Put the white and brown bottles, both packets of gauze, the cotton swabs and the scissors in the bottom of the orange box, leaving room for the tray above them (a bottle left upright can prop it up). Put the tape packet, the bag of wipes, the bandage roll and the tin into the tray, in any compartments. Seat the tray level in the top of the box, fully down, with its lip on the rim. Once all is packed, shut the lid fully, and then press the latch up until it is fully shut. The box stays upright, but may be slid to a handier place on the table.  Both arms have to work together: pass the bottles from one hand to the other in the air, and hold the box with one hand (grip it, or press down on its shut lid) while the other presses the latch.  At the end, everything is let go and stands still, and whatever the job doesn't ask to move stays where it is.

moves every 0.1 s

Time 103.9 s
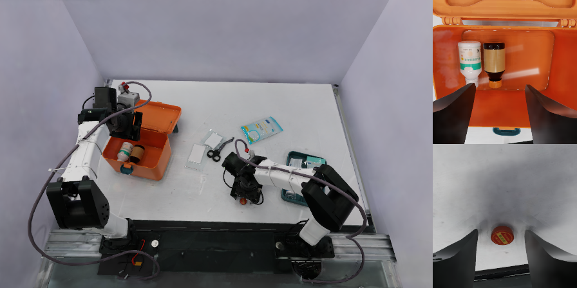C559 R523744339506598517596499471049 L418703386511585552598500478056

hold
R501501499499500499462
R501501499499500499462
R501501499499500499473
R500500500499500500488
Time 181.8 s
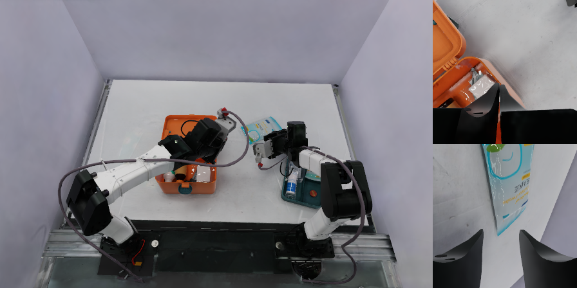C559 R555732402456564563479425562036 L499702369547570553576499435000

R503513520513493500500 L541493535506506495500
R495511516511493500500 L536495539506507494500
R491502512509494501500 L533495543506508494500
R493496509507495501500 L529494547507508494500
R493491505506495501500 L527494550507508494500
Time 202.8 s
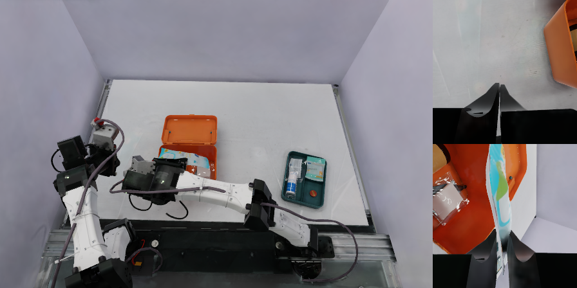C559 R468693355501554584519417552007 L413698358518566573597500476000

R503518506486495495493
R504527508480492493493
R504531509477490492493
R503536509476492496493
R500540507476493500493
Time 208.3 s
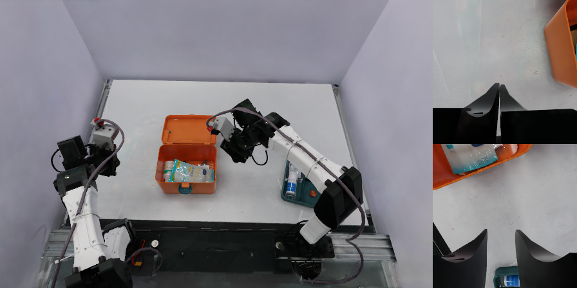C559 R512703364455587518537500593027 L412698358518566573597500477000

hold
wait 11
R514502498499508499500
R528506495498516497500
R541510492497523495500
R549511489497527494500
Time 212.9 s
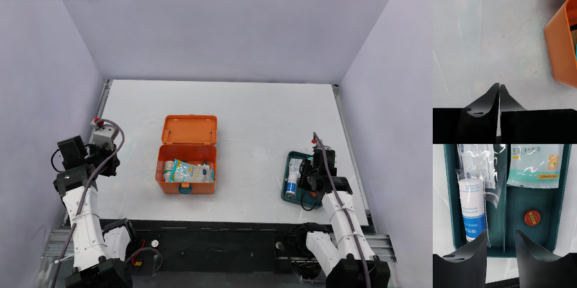C559 R580726349514583554597500475027 L412698358518566573597500477000

R505504501502505499500
R504505500502504499500
R504504500502504499500
R503503500
hold
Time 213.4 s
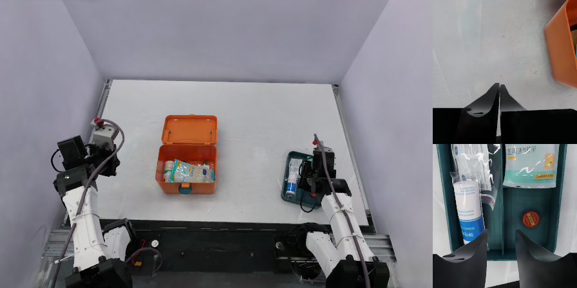C559 R581727349517582555596499471027 L412698358518566573597500477000

hold
hold
hold
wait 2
R499509498
R499518497
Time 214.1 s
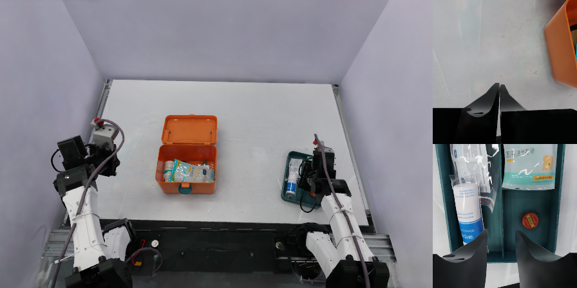C559 R581728349518581555595499470027 L412698358518566573597500477000

R499523496
R499520498500499500500
R500513502
R500506505503499500500
R500506504
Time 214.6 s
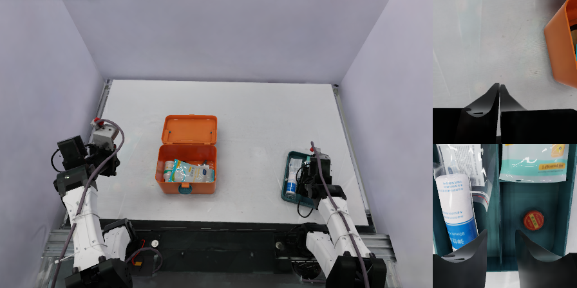C559 R581736347518582554595499470027 L412698358518566573597500477000

R499506503
R499508502
R499508501
R499508502
R499507502
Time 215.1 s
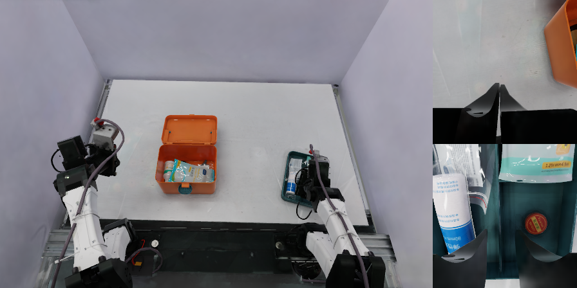C559 R581739346518582555595499470027 L412698358518566573597500477000

R499504502
R499502502
R499501501
hold
hold
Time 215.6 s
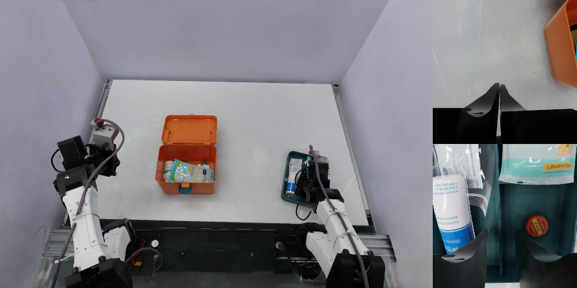C559 R581740347518581556595499470027 L412698358518566573597500477000

hold
hold
R499501500499498500473
R499501500499498500473
R499500500500498500482
hold
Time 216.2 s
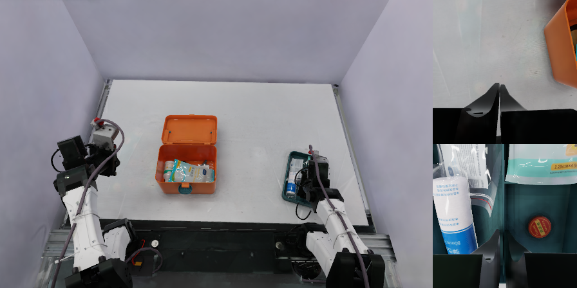C559 R580740347517581556596500471001 L412698358518566573597500477000

hold
hold
hold
hold
hold
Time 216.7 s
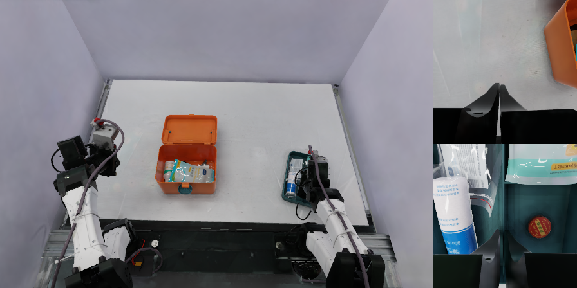C559 R580740347516581556596500472001 L412698358518566573597500477000

hold
hold
hold
hold
R499487500
R499473500
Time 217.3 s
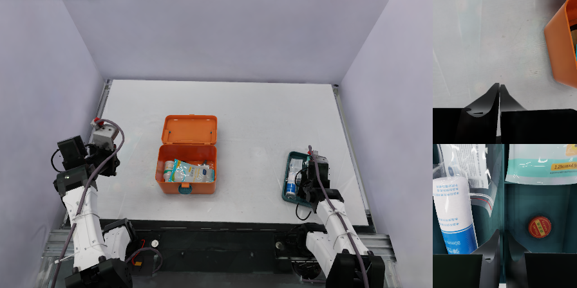C559 R580740347516581556596500473001 L412698358518566573597500477000

R491451502499492500499
R485430506501485500499
R474419511503477501499
R466420509503473501499
R460433504500471502499
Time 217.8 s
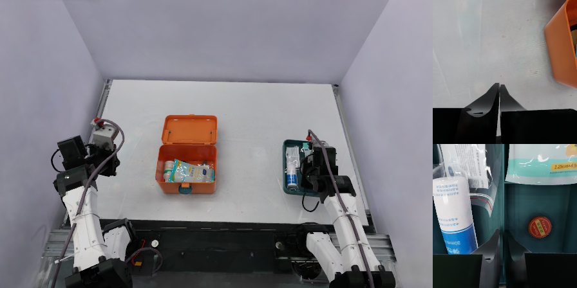C559 R574716349506581559600499492001 L412698358518566573597500477000

R458442501498471501499
R455454502498471501499
R453460503499472501499
R451469505500472502499
R450476507501472503499
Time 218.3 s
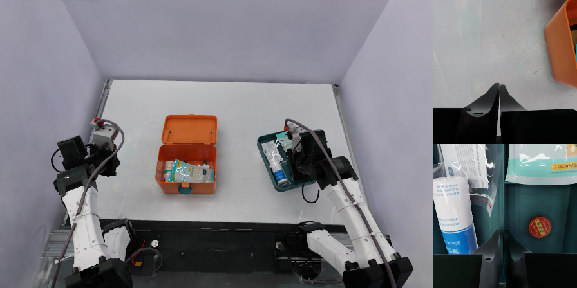C559 R558702350486583553596498529001 L412698358518566573597500477000

R464482507502481503499
R462485509503481503499
R457484510504480504499
R462483512505483504499
R456483513505481505499
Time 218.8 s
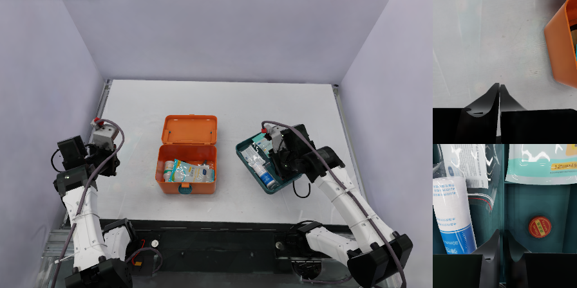C559 R546703350474586544586499552001 L412698358518566573597500477000

R453482516506480506499
R456481516507482506499
R450481517507480507499
R448481516506480507499
R451481516506482508499
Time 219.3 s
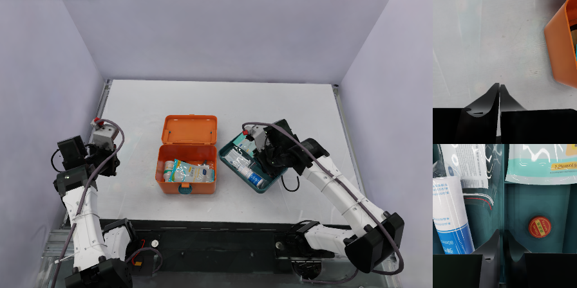C559 R534702352466587536572499570001 L412698358518566573597500477000

R447482516506480508499
R446482514506480509499
R449481513506481508499
R444481513505480509499
R443482513505479509499
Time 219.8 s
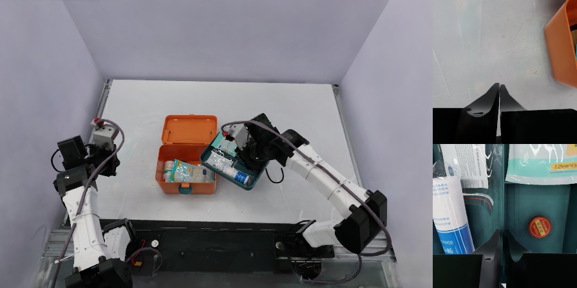C559 R520703355458586528555500584001 L412698358518566573597500477000

R445482512504480508499
R442486511505479509499
R441487509505478511499
R447487508505480511499
R443488508506479513499
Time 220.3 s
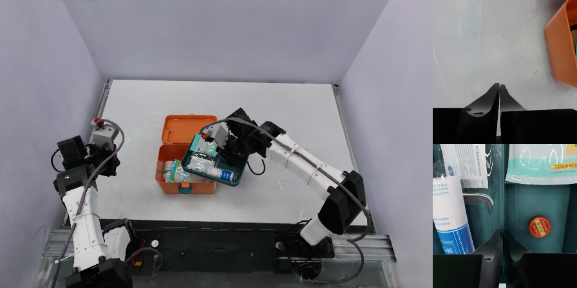C559 R506704358452586518536501593001 L412698358518566573597500477000

R444488509506480513499
R444487508507480514499
R454486507505485513499
R459484505505487513499
R462482505505488513499
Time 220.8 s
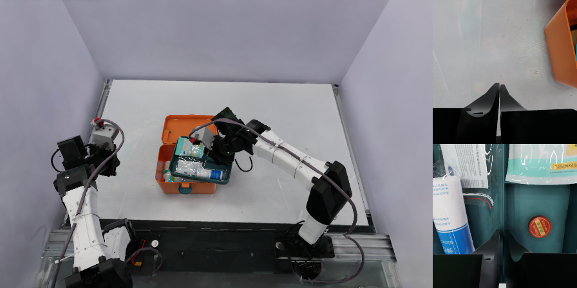C559 R494707360445583511518499598001 L412698358518566573597500477000

R461482505505488513499
R462484504505489512499
R465484503504490511499
R468484502504491511499
R469482502503492511499
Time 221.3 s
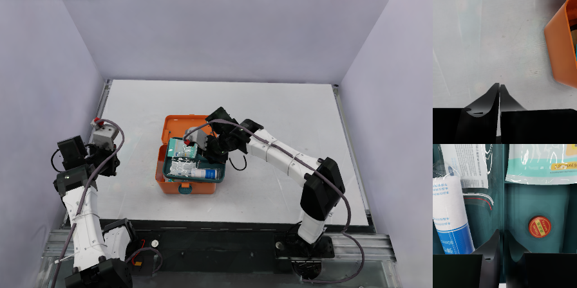C559 R488708361441581508509497600001 L412698358518566573597500477000

R469482502503492511499
R469482502503492511499
R472483502503493511499
R475483501502495510499
R477483501502496509499
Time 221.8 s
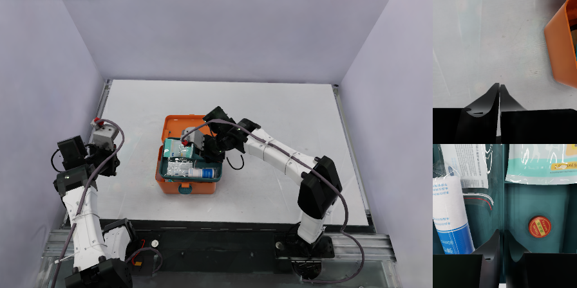C559 R485707362439579506505496600001 L412698358518566573597500477000

R479483501502496509499
R479483501502496509499
R480483500502496509499
R482485500501497508499
R487488500501498506499
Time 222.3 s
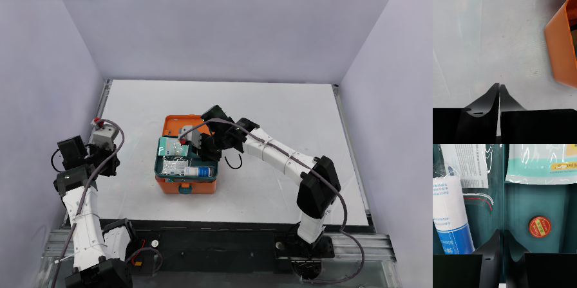C559 R481704362435575506503494600001 L412698358518566573597500477000

R493494500500499503499
hold
R501502500
R502502500
R502501499
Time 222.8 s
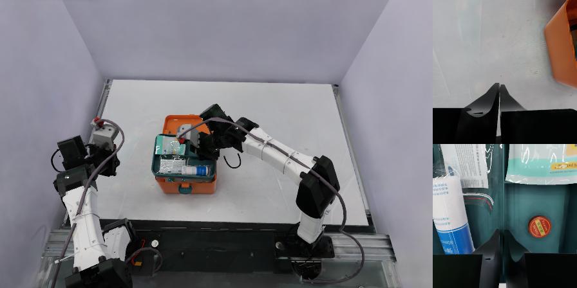C559 R479703362433574505502494600001 L412698358518566573597500477000

R502500500
R502501500
R502500500
R502500500
R502500500
R502500500
R502500499
R502501500
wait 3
R501504500
R500509500
R500513499500501499499
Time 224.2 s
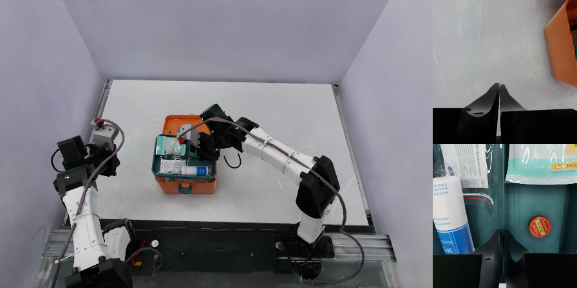C559 R480703362433574505502495600001 L412698358518566573597500477000

R500517499
R500521498500501498499
R499521498
R498517498
R499514499
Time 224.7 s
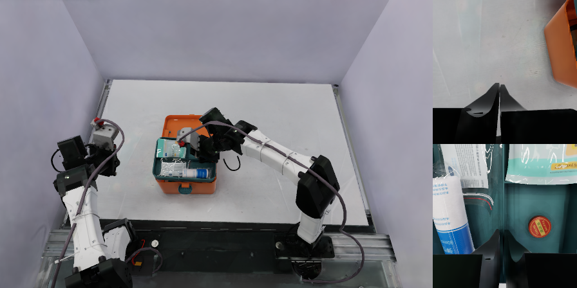C559 R480707361434575505502495600001 L412698358518566573597500477000

R500514499
R503512498
R506510496
R508506495
R508503495
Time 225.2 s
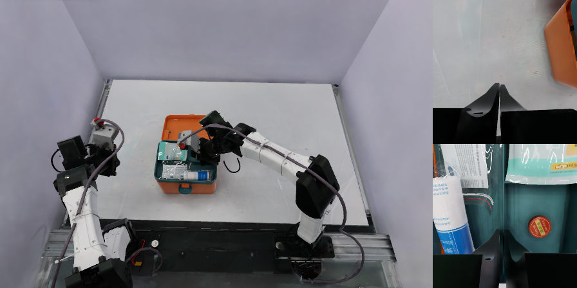C559 R481711361435576504502496600001 L412698358518566573597500477000

R506499497
R505497497
R505496496
R505496496
R505497496
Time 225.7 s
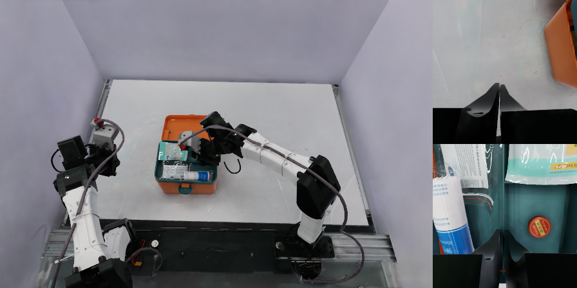C559 R481711361435576505502495600001 L412698358518566573597500477000

R505497496
R504499497
R503501497
R503503498
R502504498
R502504498
R502504498
R502504498
R502503498
R502503498
R502503498
R502503498
R502503498
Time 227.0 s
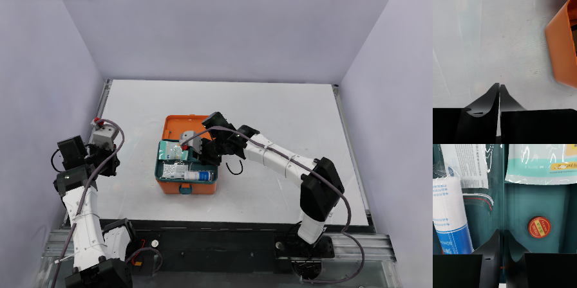C559 R481709360433574507502493600001 L412698358518566573597500477000

R502503498
R502503499
R501502499
hold
hold
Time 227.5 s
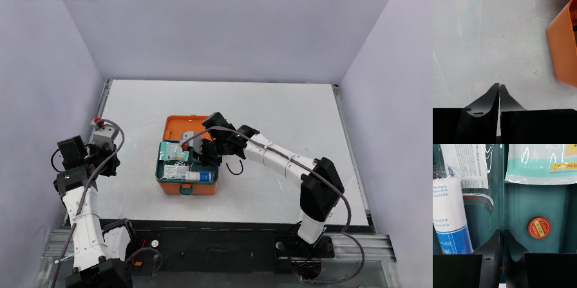C559 R482710360434575506503494600001 L412698358518566573597500477000

R500503500
R500505500
R500507500
R500507500
R499506501
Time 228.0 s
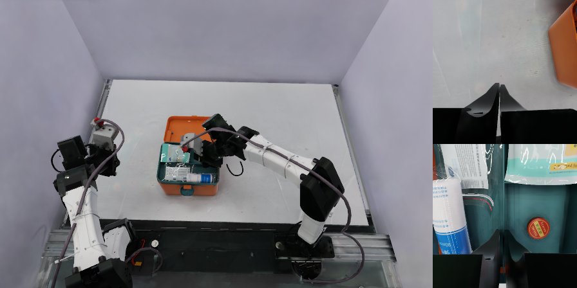C559 R483712359436576505503496600001 L412698358518566573597500477000

R498505502
R497504503
R496504503
R495503504501499500499
R495503504501499497499
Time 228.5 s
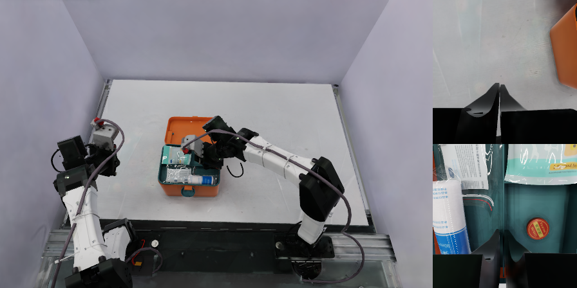C559 R484714358436577505503497600001 L412698358518566573597500477000

R495504504500499495499
R494506505499499493499
R494506505498499492499
R494506506498499492499
R495504506500499495499
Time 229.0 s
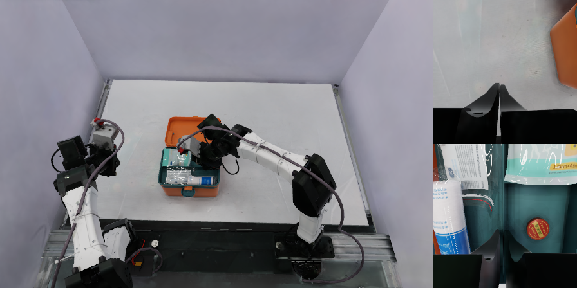C559 R483715358443582501503501600002 L412698358518566573597500477000

R495504506501499497499
R495505506
R495505506
R495505506
R495505506
R495505506
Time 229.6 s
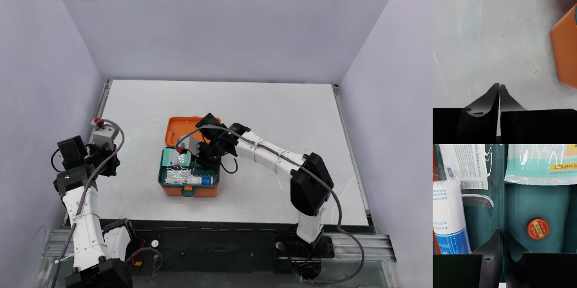C559 R483715358444583501503501600002 L412698358518566573597500477000

R495504506
R496503505
R496503504
R496502504
R496502504
R496502503501500501521
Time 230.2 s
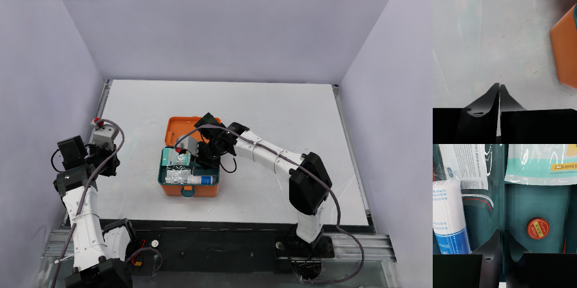C559 R483715359445584501502500600002 L412698358518566573597500477000

R496502503501500501521
R497502503501500501518
R497496503502500503500
R498496503502500502500
R499496502
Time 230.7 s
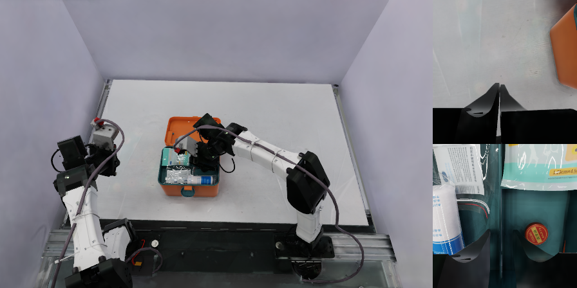C559 R482717360445584501502500600021 L412698358518566573597500477000

R501497500
R501488500500500505500
R501478499500501510500
R502470499499502514500
R503461498499502517500
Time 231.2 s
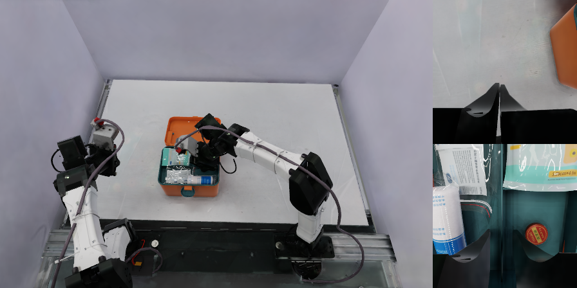C559 R482715359441581502502499600021 L412698358518566573597500477000

R512459503495507519500
R522464505492512519500
R532473506487515518500
R536477507485517517500
R533480509484516518500
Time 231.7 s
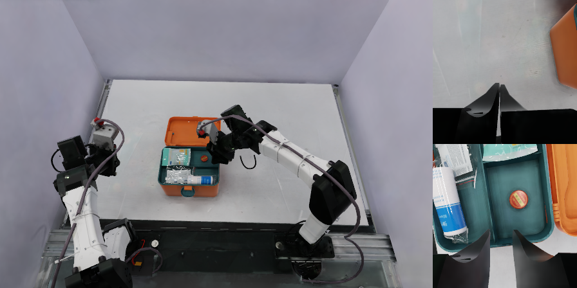C559 R493706364428569508519509598021 L412698358518566573597500477000

R530483511483515518500
R525488514483514519540
R521492518482513519540
R516497522482512520537
R513499526482511520511
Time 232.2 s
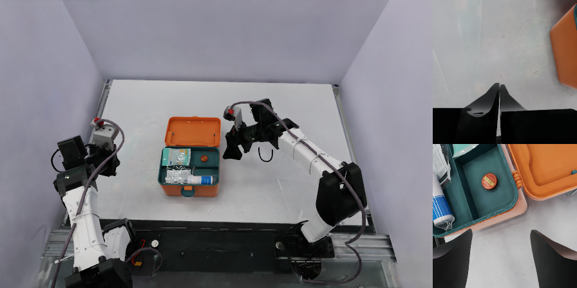C559 R505704373418556514536531588066 L412698358518566573597500477000

R510506530481510520507
R509513531479510520500
R509515531479509520500
R509512532479509520500
R506510533480508521500
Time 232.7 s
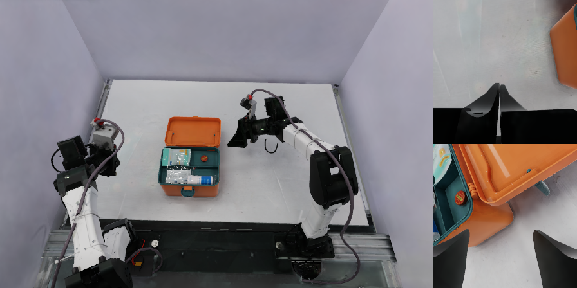C559 R510711387411542518541556572069 L412698358518566573597500477000

R504509533480507521500
R500509534481506521500
R498508535481505521500
R495505535483504521500
R494500533486504519500
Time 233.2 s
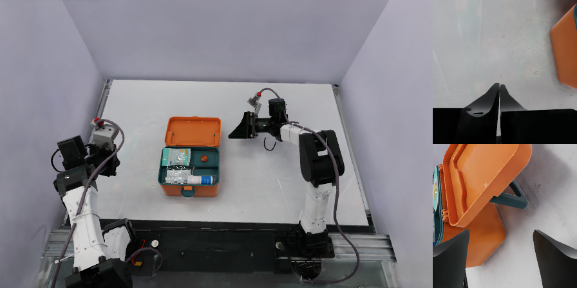C559 R511722399406528520534580549069 L412698358518566573597500477000

R494495529489503517500
R496487520494501513500
R498486518496500511500
R500489516497500509500
R500493516497500508500
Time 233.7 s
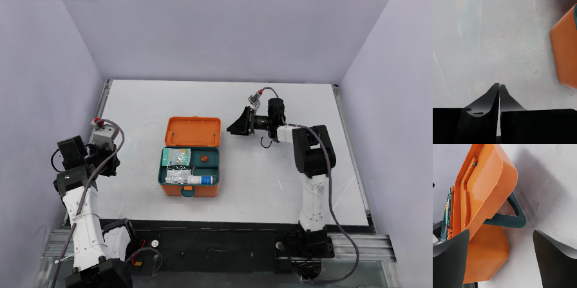C559 R509723406404517521525588540069 L412698358518566573597500477000

R501498514496500507500
R501498512495500507500
R502497512496500506500
R502496512497500506500
R503496512497500505500
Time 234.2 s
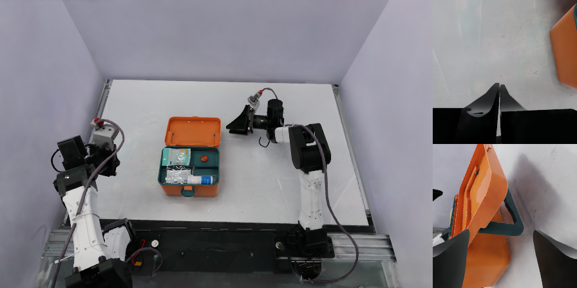C559 R508725409403513521519592534069 L412698358518566573597500477000

R503495509499500504500
R503495506499499503500
R504494504
R504495504
R504496504
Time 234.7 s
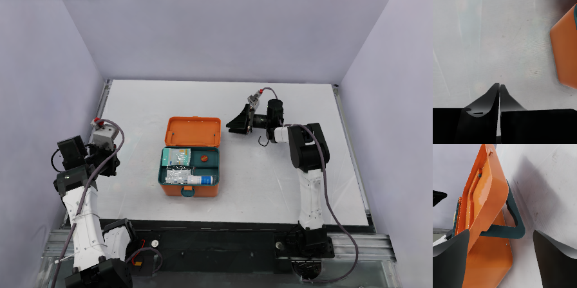C559 R508724410403511521517593532069 L412698358518566573597500477000

R504497504
R503498504
R502499502
hold
hold
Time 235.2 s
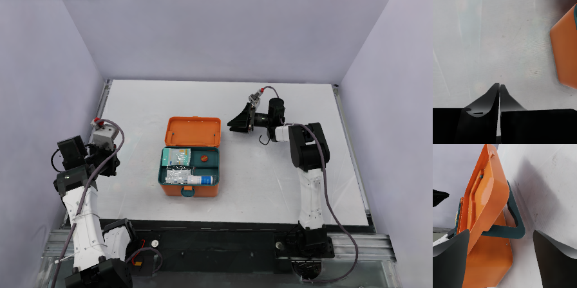C559 R509724411403510521516593533069 L412698358518566573597500477000

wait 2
R485500500
R470500501
R458500502
R461501500
R469492501507501498500
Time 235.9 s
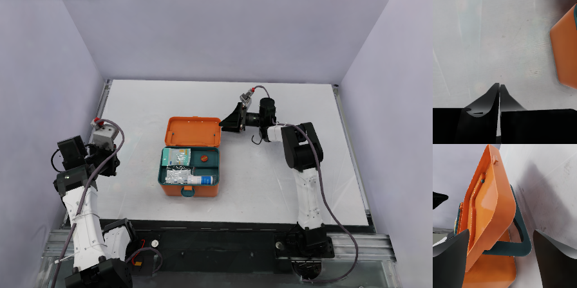C559 R499723411402509518515593533069 L412698358518566573597500477000

R481482506513502497500
R490471509521502496481
R495463509526501495481
R497454503529500495485
R497445499533499495500
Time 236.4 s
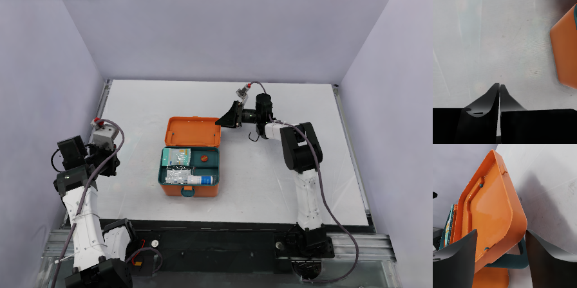C559 R496719413402511520519585550051 L412698358518566573597500477000

R497442495534499495500
R496444490534498495500
R495447484534498495500
R495451479533497494500
R495457474532497494500
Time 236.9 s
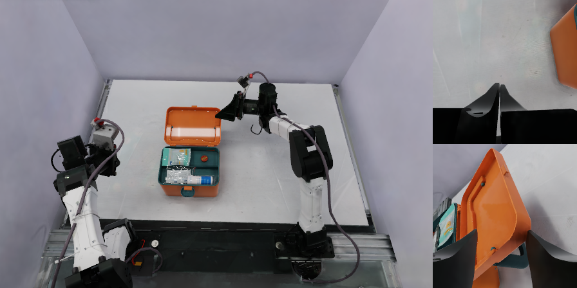C559 R497702412403509522523559577051 L412698358518566573597500477000

R496462470531497494500
R496468466530496494500
R496472462529496493500
R495476459528496493500
R495479457528495493500
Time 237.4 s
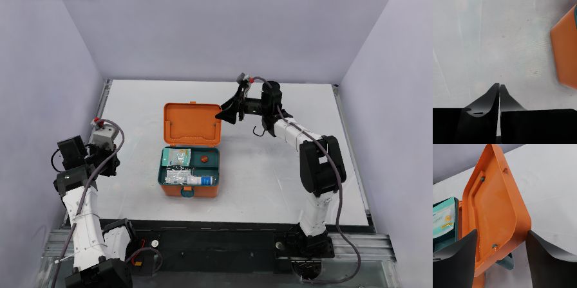C559 R497689404403507524525526593050 L412698358518566573597500477000

R494484454527495493500
R494489453526495492500
R494495451526495492500
R496497453526495492500
R497500454527496492500
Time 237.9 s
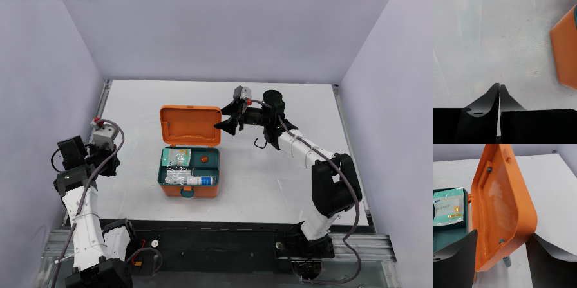C559 R495683390403507522521492597050 L412698358518566573597500477000

R498503455527497492500
R499508456527498493500
R500512458527498493500
R501514461528499493500
R501514465530499493500
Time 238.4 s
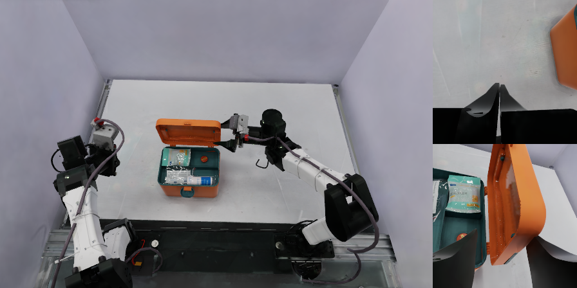C559 R494685374402509518514462591050 L412698358518566573597500477000

R501514467531500494500
R502515469532500494500
R503518471532500495500
R504520474532501495500
R504522477533501496500
